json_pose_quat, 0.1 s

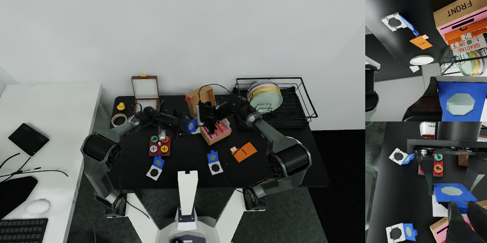R 284 -72 299, 14 58 -80, 99 -1 17, 15. L 294 -31 245, 7 -78 -62, 99 -3 15, 62. Camera -167 10 1078, 51 -2 -86, -5 -100 -1
{"right": {"position": [0.284, -0.072, 0.299], "rotation": [0.159, -0.656, -0.686, -0.272], "gripper": 0.015}, "left": {"position": [0.294, -0.031, 0.245], "rotation": [0.349, 0.667, 0.604, -0.262], "gripper": 0.062}}

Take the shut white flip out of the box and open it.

{"right": {"position": [0.283, -0.069, 0.303], "rotation": [0.141, -0.657, -0.693, -0.260], "gripper": 0.000}, "left": {"position": [0.294, -0.029, 0.249], "rotation": [0.351, 0.672, 0.601, -0.252], "gripper": 0.021}}
